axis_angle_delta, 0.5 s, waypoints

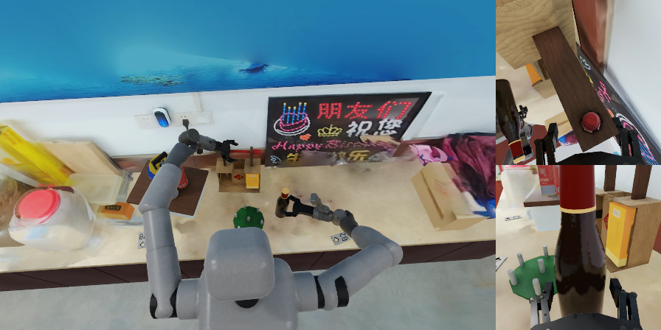R 425 -197 107, 35 93 -7, 93 -35 0, 72. L 636 30 274, 19 -70 -69, 93 -10 35, 71. Camera -85 -13 1249, 55 -1 -83, -5 -100 -2

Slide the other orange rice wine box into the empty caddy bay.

right position: -0.8 -5.0 2.1; rotation: -0.91 0.31 -0.26 1.1; gripper: 7.2
left position: 0.3 1.3 7.7; rotation: -0.88 0.01 0.47 16.8; gripper: 7.2
